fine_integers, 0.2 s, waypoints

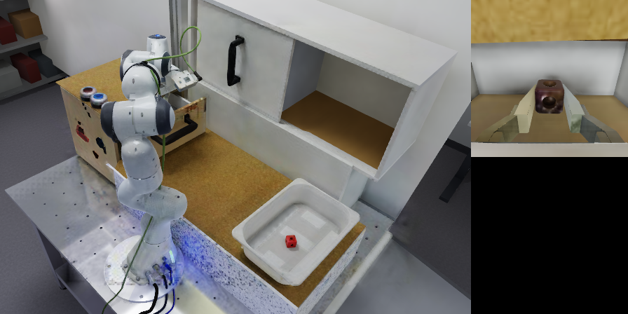R 341 358 185, -2 0 -100, 100 1 -2, 35. Camera -550 -820 1177, 58 49 -65, 68 -73 6
34114,35818,18547,-22022,-22266,213,3528

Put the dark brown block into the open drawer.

34209,35815,13237,-22066,-22279,97,0
